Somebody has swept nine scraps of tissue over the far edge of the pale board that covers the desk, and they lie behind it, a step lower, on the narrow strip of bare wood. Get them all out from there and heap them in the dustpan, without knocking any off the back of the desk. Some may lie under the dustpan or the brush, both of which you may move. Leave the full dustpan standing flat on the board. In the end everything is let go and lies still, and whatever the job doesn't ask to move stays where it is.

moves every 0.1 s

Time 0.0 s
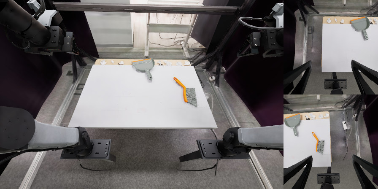C554 R607556345501588548600501497098 L428557346499587549600500502098

R490506505 L499508510
R480513510499498500500 L498516521
R463524519499497500494 L496531541501502500500
R453531525499497500494 L495540557502502500500
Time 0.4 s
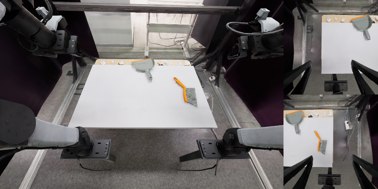C554 R598562348498589546600500504094 L427564352501589546600499501098

R446535531500499500493 L494546569504503501494
R445537536500500500500 L494545575506503501494
R444538540501501500493 L494543578508503501494
R444539541501502500495 L493542579509503501500
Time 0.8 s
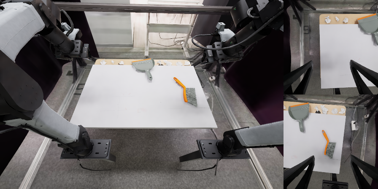C554 R578575357495591542599499513086 L425582372502590544600499498092

R443539541502502500493 L494541577509503501500
R442538540502501500500 L495540574508503501500
R441538540501501500494 L496533571509503501500
R440537540501500501500 L496526571510503501500
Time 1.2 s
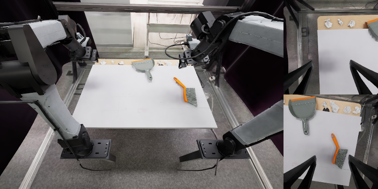C554 R558590367495592538598498518079 L423600392503590544600499497091

R439533542503499501493 L496522568510504501494
R438531541503499502495 L497523565509504501494
R437531540503498501493 L498527562507504501495
R437533539502498501500 L499529560506504500500
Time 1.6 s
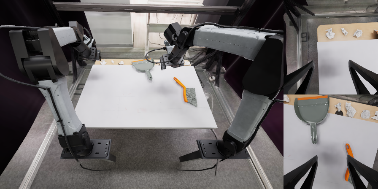C554 R537603379493592537597499523071 L421611410503588548600500495085

R439535536501498500494 L500530558505504500500
R442535532500498500500 L500530554505504500500
R454530525499498500500 L501525545504504500500
R466525517 L502521537503504500500
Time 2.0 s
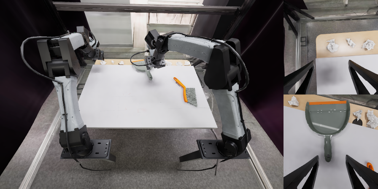C554 R518614391489592538596500528066 L420622426503586551600500493084

R484515507497500498500 L503511522502504499500
R495508501498501498500 L504505510500503499500
R501505496497502498500 L505501502
R502504495498502498500 L504500502
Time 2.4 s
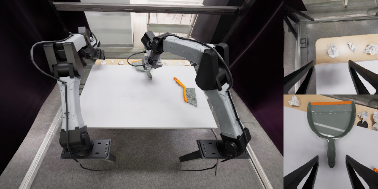C554 R515616393489592538596500528066 L420623430504585552600500492084

R502504496498502498500 L504502502
R501503497 L504505501
R501503497 L504505502
R501503497 L504504502
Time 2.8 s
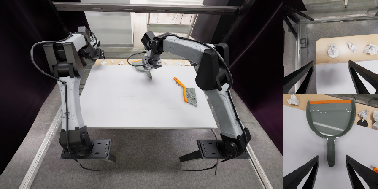C554 R515616392490592537596499528066 L420623430504585552600500492084

R500503498 L504504502
R500503498 L504504502
R500503498 L504504502
R500503498 L504504502
R500503498 L504504502
R500503498 L504504502
R500503498 L504504502
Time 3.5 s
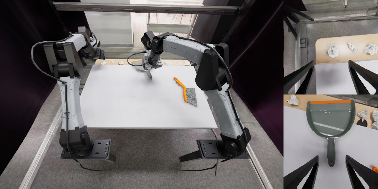C554 R515616392490592537596499527066 L420623430504585552600500492084

R501504499 L504503502
R501505499 L503502502
R501504500 L503500501
R501503500 L501499501
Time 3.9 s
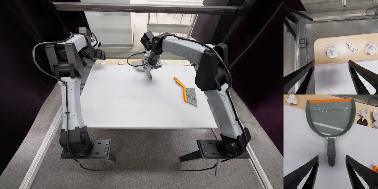C554 R515616392491593537596499527066 L421624430505586551600500491084

R501503500
R501503500
R501503500
R501503500
R501503500
R501503500
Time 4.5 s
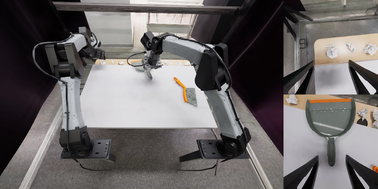C554 R515616392491593537596499527066 L421624430505585552600500490084

R501503500
R501503500
R501503500
R501502500
R501503500
R500503500 L503507502500495500500
R500504500 L506515505499489500500
R499507501 L506525509499487500500
